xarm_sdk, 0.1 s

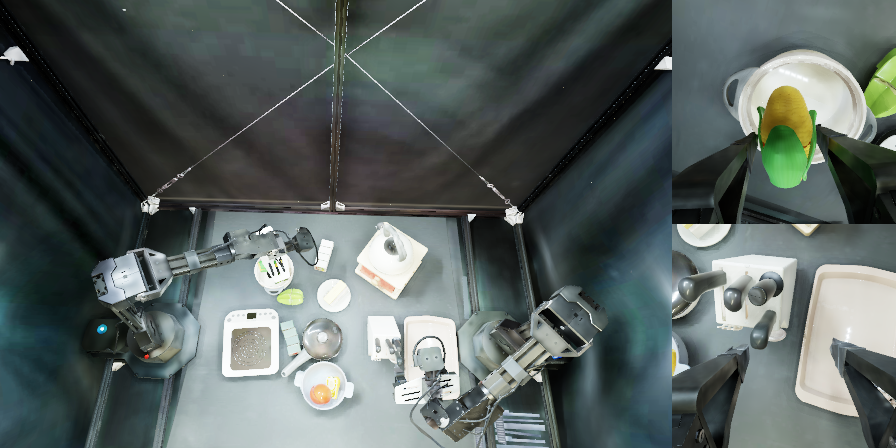R -71 -202 154, 63 18 -76, 19 -98 -7, 63. L 210 171 88, 13 7 -99, -90 -40 -15, 44. Camera -196 5 1225, 43 -1 -90, 2 -100 2
right.set_servo_cartesian([-71.0, -202.4, 154.2, -174.4, -40.4, 7.1])
right.set_gripper_position(850)
left.set_servo_cartesian([209.8, 170.9, 87.7, -171.5, 0.5, -65.8])
left.set_gripper_position(594)

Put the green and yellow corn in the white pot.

right.set_servo_cartesian([-70.9, -202.6, 154.0, -174.4, -40.4, 7.1])
left.set_servo_cartesian([209.2, 171.3, 86.8, -171.6, 0.4, -65.9])
left.set_gripper_position(0)
